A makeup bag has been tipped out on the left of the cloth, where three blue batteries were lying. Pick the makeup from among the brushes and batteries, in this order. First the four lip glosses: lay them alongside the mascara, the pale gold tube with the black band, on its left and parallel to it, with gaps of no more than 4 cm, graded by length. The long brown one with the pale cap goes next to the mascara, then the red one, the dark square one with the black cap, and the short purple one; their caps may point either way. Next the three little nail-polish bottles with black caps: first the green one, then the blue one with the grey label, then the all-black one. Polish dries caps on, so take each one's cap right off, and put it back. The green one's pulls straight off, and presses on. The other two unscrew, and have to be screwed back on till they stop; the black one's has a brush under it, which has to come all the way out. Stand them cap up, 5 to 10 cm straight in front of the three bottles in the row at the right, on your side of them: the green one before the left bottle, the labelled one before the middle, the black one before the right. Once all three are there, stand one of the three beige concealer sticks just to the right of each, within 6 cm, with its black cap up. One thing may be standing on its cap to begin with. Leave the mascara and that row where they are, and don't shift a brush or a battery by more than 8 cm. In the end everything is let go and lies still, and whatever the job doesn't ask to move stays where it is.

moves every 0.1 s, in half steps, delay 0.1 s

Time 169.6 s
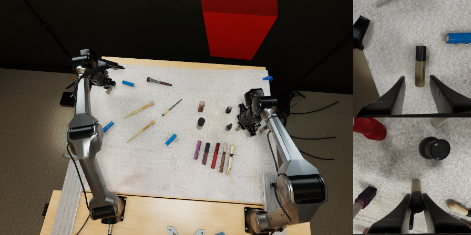C569 R576713321499600500525500403017 L416717372501599516596503471036

L503518492494502499500
L503512494
L503510494496502499500
L503514494494504499500
L505518495494504499500
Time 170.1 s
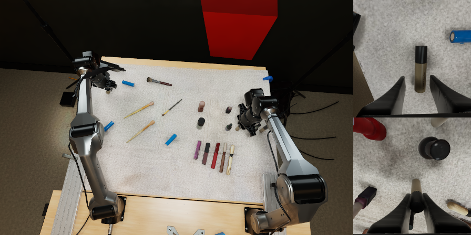C569 R576713321499600500525500403017 L416721372502599513596502470036

L505518495494502499500
L503512492494502499500
L503504494
L503498492
L505496493
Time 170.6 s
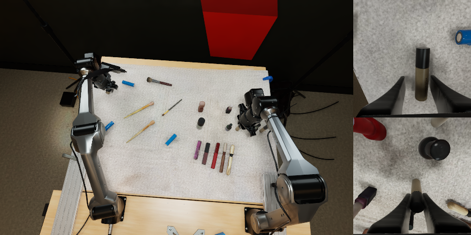C569 R576713321499600500525500403017 L416725372502599512596501470036

L505496493
L503496492
L503496494
L503496496
L502496498
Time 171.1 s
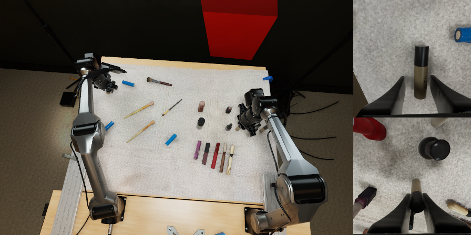C569 R576713321499600500525500403017 L416725372503599510595501470036

hold
hold
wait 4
R500500500500500500523 L500498500500500500464
R500500500500500500523 L500498500500500500464
R500500500500500500518 L500498500500500500478
